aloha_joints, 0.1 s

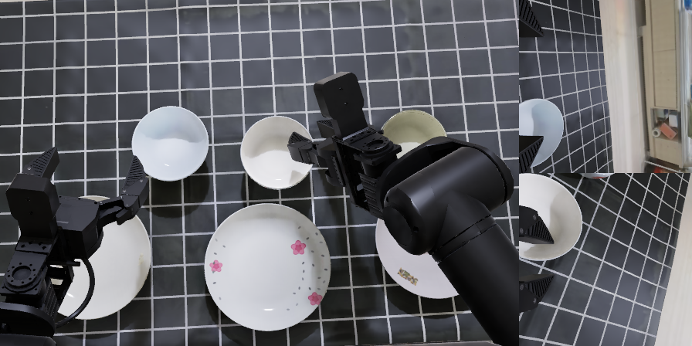R joints 0 -16 27 -93 -26 49 -6, 394 -83 69, 42 29 -86, 39 -91 -11, 38. L joints 31 13 0 -107 8 15 -5, 368 225 148, 80 -14 -59, -16 -99 1, 108. Camera 150 9 1040, 19 -1 -98, -5 -100 0
[0.543, 0.220, 0.000, -1.870, 0.142, 0.269, -0.091, 1.00, 0.000, -0.284, 0.464, -1.620, -0.448, 0.859, -0.098, 0.36]

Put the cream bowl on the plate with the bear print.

[0.543, 0.220, 0.000, -1.870, 0.142, 0.269, -0.091, 1.00, -0.026, -0.308, 0.512, -1.573, -0.502, 0.809, -0.126, 0.36]
